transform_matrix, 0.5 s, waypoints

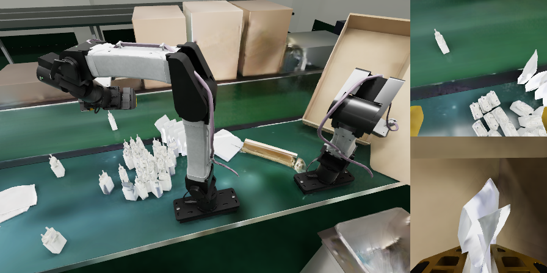R 155 -433 97, 42 -49 -77, -49 59 -64, 13. L 265 442 263, 72 -14 -68, -18 -98 1, 94. Camera -361 305 613, 74 -19 -65, -24 -97 0
right matrix: -0.768 -0.488 0.415 0.155 -0.641 0.589 -0.492 -0.433 -0.005 -0.644 -0.765 0.097; gripper: 0.013
left matrix: 0.669 -0.176 0.722 0.265 -0.109 -0.984 -0.139 0.442 0.735 0.014 -0.677 0.263; gripper: 0.094

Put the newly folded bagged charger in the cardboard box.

right matrix: -0.772 -0.480 0.416 0.155 -0.635 0.587 -0.503 -0.433 -0.003 -0.652 -0.758 0.103; gripper: 0.028
left matrix: 0.674 -0.179 0.716 0.266 -0.108 -0.984 -0.144 0.442 0.730 0.019 -0.683 0.263
